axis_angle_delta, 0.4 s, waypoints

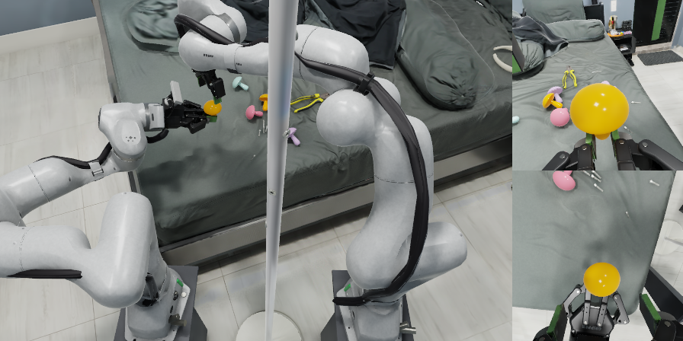R 530 177 290, 0 0 -100, -80 -60 0, 87. L 525 181 193, 32 -90 -31, -94 -34 3, 21. Camera -313 -7 1138, 55 3 -83, 4 -100 -1

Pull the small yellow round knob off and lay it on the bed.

right position: -0.1 -0.2 -5.3; rotation: 0.21 0.89 -0.40 1.2; gripper: 7.9
left position: 0.0 0.0 0.0; gripper: 0.0
